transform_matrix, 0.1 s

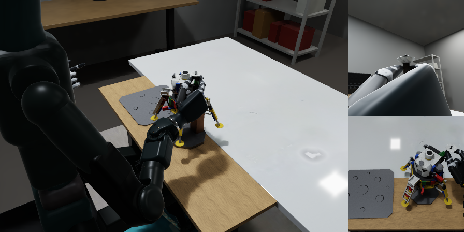R 465 -110 301, 54 57 62, 74 -67 -3, 9, tips -31 67 212, -23 95 205, -28 67 143, -46 80 131, -69 90 130. L 183 285 260, 67 -36 65, 73 47 -49, 68, tips 2 46 219, -3 132 213, 16 74 153, 34 84 140, 58 94 142. Camera -34 -789 747, 42 69 -58, 85 -52 -1
right matrix: -0.401 0.743 0.536 0.465 -0.479 -0.669 0.568 -0.110 0.781 -0.029 0.624 0.301; gripper: 0.009; thumb: -0.031 0.067 0.212; index: -0.023 0.095 0.205; middle: -0.028 0.067 0.143; ring: -0.046 0.080 0.131; little: -0.069 0.090 0.130
left matrix: 0.127 0.733 0.669 0.183 -0.804 0.470 -0.363 0.285 -0.580 -0.492 0.649 0.260; gripper: 0.068; thumb: 0.002 0.046 0.219; index: -0.003 0.132 0.213; middle: 0.016 0.074 0.153; ring: 0.034 0.084 0.140; little: 0.058 0.094 0.142

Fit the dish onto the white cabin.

right matrix: -0.391 0.759 0.521 0.467 -0.470 -0.651 0.596 -0.110 0.791 -0.012 0.611 0.298; gripper: 0.000
left matrix: 0.128 0.733 0.668 0.183 -0.805 0.470 -0.361 0.286 -0.579 -0.492 0.650 0.260; gripper: 0.073; thumb: 0.002 0.047 0.219
